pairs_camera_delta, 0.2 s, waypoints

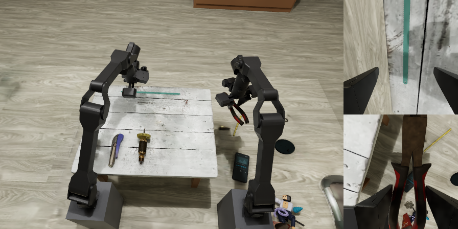R 288 -39 971, 0 62 79, 94 -27 21, 40. L -191 -144 1036, -2 30 95, -4 95 -30, 79. Camera 1140, 2 -57 -82

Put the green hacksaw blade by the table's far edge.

R: position x=-3 y=+1 z=+0 rotation rx=+0.2 ry=+0.5 rz=-0.2 grip=-40 | L: position x=+0 y=+1 z=+1 rotation rx=-0.2 ry=-0.1 rz=+0.0 grip=+1
